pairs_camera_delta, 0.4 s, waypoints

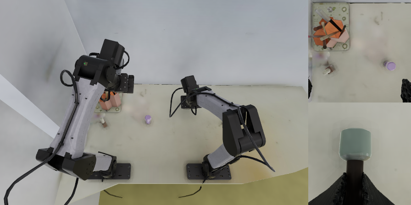R 194 8 926, 13 13 98, 99 -4 -12, 16. L -144 -63 676, -2 8 100, 100 3 1, 94. Camera 856, 3 -52 -85

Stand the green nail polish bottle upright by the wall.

R: position x=-20 y=-9 z=-7 rotation rx=-11.6 ry=-5.8 rz=-20.2 grip=-16
